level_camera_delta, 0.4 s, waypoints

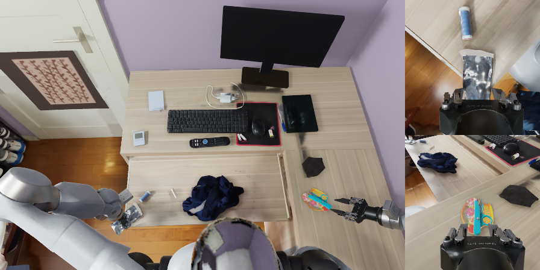R 523 1177 278, -59 71 39, 54 0 84, 43. L -362 1302 241, -3 100 -2, 68 0 -73, 61. Camera 1314, -1 89 46, 100 1 0

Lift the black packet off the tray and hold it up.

R490498503500497498539 L500488500500500500493
